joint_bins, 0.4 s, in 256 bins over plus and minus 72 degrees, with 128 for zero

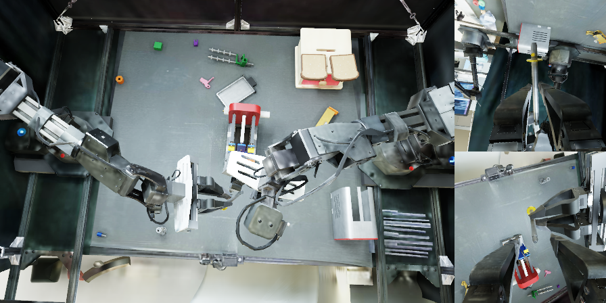R joints 19 8 -28 3 83 -56, -174 -22 349, -20 40 -90, 26 90 34, 38. L joints -32 -4 11 35 40 119, -186 7 297, -5 -78 -62, 98 9 -19, 7. Camera -277 1 1035, 26 2 -97, 4 -100 -1

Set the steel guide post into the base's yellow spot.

128 128 130 128 125 128 158 128 128 128 128 128 128 0
